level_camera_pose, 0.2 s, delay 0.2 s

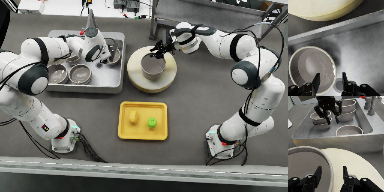R 67 1025 701, -82 57 -3, 3 9 100, 46. L -243 1079 689, 5 98 17, -26 17 -95, 47. Camera 1220, 1 94 35, 100 -1 0
R517756425418557497503509600046 L439770422505598517474517405047

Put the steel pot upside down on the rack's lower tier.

L435772424504598520479521405046
